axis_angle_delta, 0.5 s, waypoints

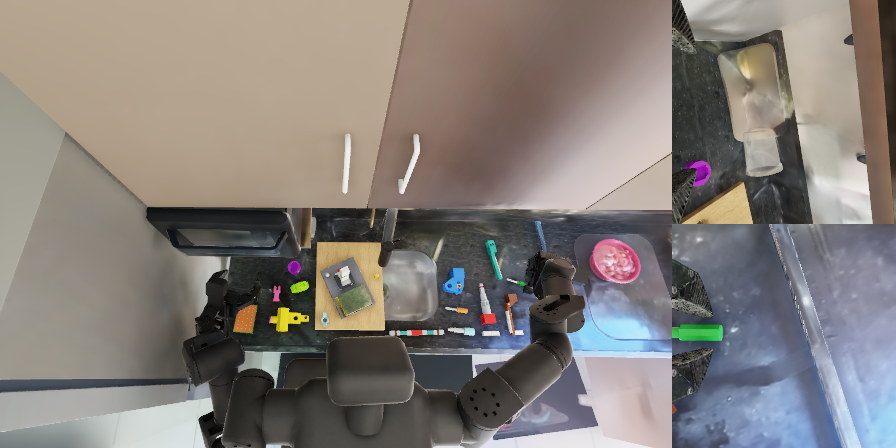R 392 -667 16, -5 -16 -99, -95 32 0, 30. L 380 338 226, 80 -19 -56, -25 -97 -2, 95. Camera 77 58 1347, 39 -1 -92, 0 -100 1

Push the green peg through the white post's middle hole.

right position: 0.0 0.0 0.0; rotation: 0.99 -0.13 0.07 0.3; gripper: 0.0
